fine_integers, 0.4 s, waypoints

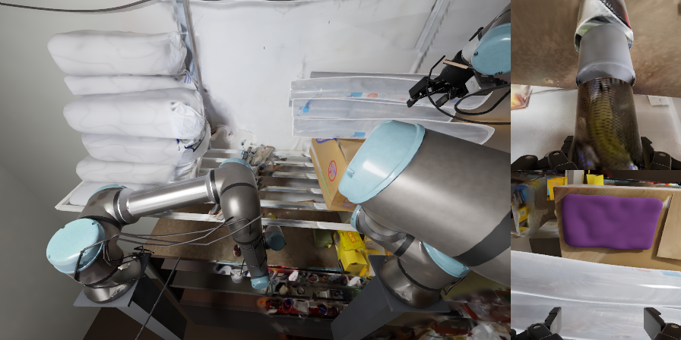R 374 -526 982, 48 -1 -88, 1 100 -1, 87. L 446 -66 264, 81 5 -59, -6 100 0, 69. Camera -254 2 1236, 76 2 -65, 2 -100 -1
37446,-52565,98184,61,26389,-119,8736,44639,-6633,26418,-638,21957,311,6893

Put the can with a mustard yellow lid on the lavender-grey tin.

37446,-52565,98186,62,26389,-119,8742,45147,-6441,26196,-786,21951,384,2830
